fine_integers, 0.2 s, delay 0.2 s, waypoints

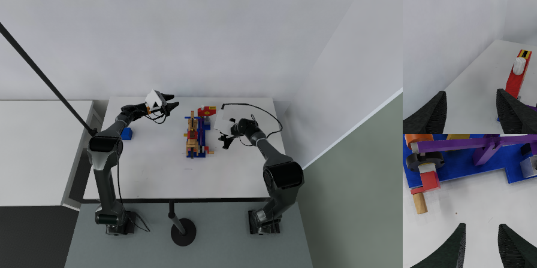R 366 -147 116, 30 36 -88, 94 -27 21, 33. L 525 88 182, 51 -83 -23, -85 -53 -1, 50. Camera -120 -36 980, 50 -1 -87, 0 -100 1
36555,-14750,11588,-23162,-18410,-7211,3329,52481,8828,18190,18201,-10174,14406,4960

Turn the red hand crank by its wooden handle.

32329,-13271,9630,-20512,-19461,-4745,3200,52475,8832,18179,18225,-10085,14363,4992
